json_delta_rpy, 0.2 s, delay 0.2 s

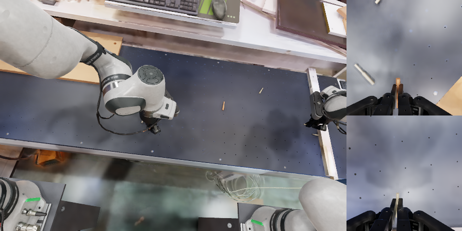R 454 -708 46, 0 -2 -100, 99 -13 0, 7. L 330 43 58, -1 -1 -100, -80 -60 1, 7. Camera 0 1 838, 46 -6 -89, 9 -99 11

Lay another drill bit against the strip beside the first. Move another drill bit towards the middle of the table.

{"right": {"position": {"x": -0.5, "y": -9.7, "z": -3.9}, "rotation": {"roll": -0.1, "pitch": 0.0, "yaw": 0.2}, "grip": 0.00}, "left": {"position": {"x": -0.1, "y": -26.8, "z": -10.5}, "rotation": {"roll": 0.0, "pitch": 0.0, "yaw": -10.7}, "grip": 0.00}}
